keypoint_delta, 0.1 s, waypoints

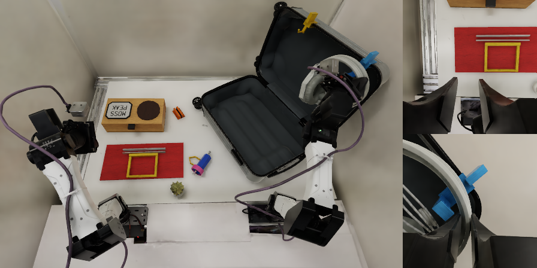R 500 489 498, 61 -29 73, 29 -78 -55, 13. L -371 671 365, -4 74 67, 100 1 5, 31. Camera 950, 1 86 52, 100 -2 0

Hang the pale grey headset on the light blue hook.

R499514500504493494497513508 L501500500504500500495500500
